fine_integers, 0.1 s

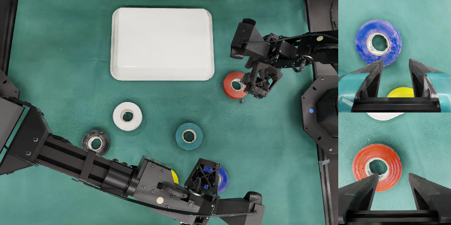R 100 -222 49, 10 24 -97, 93 -36 1, 37. L -201 -104 52, 0 -30 -96, -96 26 -8, 36. Camera -131 3 678, 19 -3 -98, 1 -100 3
9984,-22194,4902,-24621,-16848,-3274,3720,-20075,-10382,5229,17722,-23456,3556,3627

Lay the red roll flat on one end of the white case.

9964,-22191,4900,-24615,-16857,-3271,3754,-19594,-11420,5974,17785,-23213,3248,3758
